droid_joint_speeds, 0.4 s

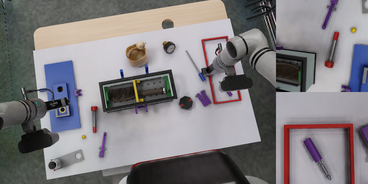R joints 50 100 -150 -30 86 50 -166, 351 -279 14, 1 0 -100, 3 100 0, 15. L joints -26 -63 138 97 -80 -45 139, 306 247 161, 19 -29 -94, -8 95 -30, 15. Camera 155 35 984, 18 -3 -98, -17 -98 0

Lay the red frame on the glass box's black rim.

[0.04, 0.07, 0.08, 0.18, 0.02, 0.05, -0.12, 1.00, 0.00, 0.00, 0.00, 0.00, 0.00, 0.00, 0.00, 0.77]
